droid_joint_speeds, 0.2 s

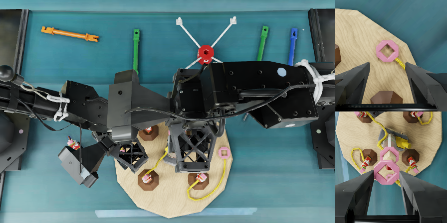R joints 7 14 -25 0 91 6, -52 -11 275, -1 17 -99, 100 1 -1, 29. L joints -4 12 23 -9 62 134, -52 124 55, -12 12 -99, 70 71 0, 41. Camera -160 12 775, 28 -1 -96, 0 -100 1

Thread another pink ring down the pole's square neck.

[-0.01, 0.00, 0.02, 0.00, -0.01, 0.00, 0.72, 0.00, 0.00, 0.00, 0.00, 0.00, 0.00, 0.40]
